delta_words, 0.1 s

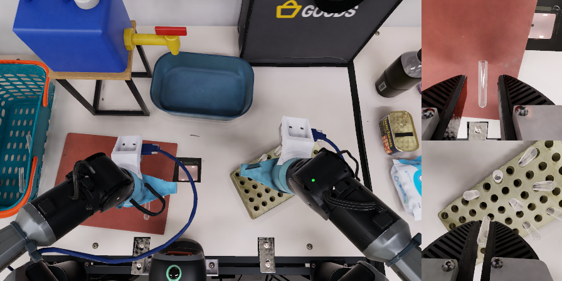R 138 604 104, -3 98 22, 99 5 -10, 9. L -143 648 68, 2 100 5, 100 -3 2, 32. Camera 849, 0 96 28, 100 0 0

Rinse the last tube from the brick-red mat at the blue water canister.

R right 1 down 1 away 3 cw 1 close 9 L left 5 down 7 near 5 tipnear 2 cw 1 tipleft 2 open 1
